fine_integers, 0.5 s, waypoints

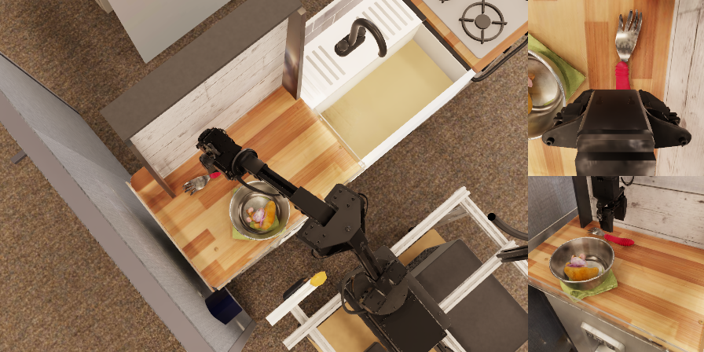R 369 79 65, -3 1 -100, 100 1 -3, 45. Camera 122 184 1194, 15 -13 -98, -63 -78 1
36881,7886,6531,-21956,-22087,228,4513

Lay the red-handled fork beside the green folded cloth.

37405,8013,2028,-21602,-22704,140,4542
